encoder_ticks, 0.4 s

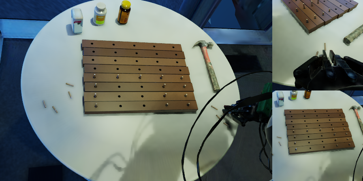R joints -48 50 -5 -92 50 111 41, 498 -384 33, 39 59 -71, 84 -55 0, 17. Camera 105 192 850, 48 -22 -85, -6 -98 21
1502,2611,1990,1006,2615,3309,2519,17

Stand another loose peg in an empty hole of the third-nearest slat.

1514,2609,2001,994,2616,3325,2520,18
